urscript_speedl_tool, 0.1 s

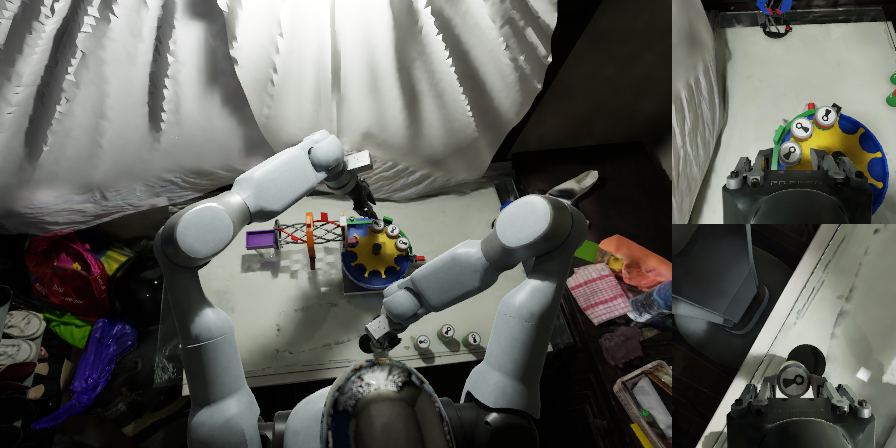R 116 1175 226, -14 98 -11, -58 1 82, 40. L 106 967 548, 48 88 3, 7 0 -100, 46. Camera 1230, 0 89 46, 100 0 0

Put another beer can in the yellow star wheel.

speedl(in_tool([-0.046, 0.043, -0.186, 0.04, 0.03, -0.01]), a=5) # right
rq_move(255) # right
speedl(in_tool([0.000, 0.000, 0.000, 0.00, 0.00, 0.00]), a=5) # left
rq_move(143) # left
